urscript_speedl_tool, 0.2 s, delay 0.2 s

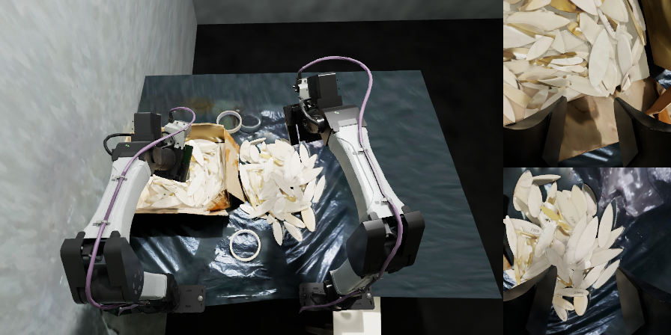R 135 700 455, -16 81 57, 97 1 25, 65. L -221 774 374, 21 88 42, 94 -7 -33, 51. Camera 918, -1 89 45, 100 1 0

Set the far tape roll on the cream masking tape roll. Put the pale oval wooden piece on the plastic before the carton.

speedl(in_tool([0.023, -0.044, 0.098, 0.08, 0.07, -0.11]), a=5) # right
rq_move(78) # right
speedl(in_tool([-0.016, 0.013, 0.088, -0.11, -0.03, 0.14]), a=5) # left
rq_move(131) # left
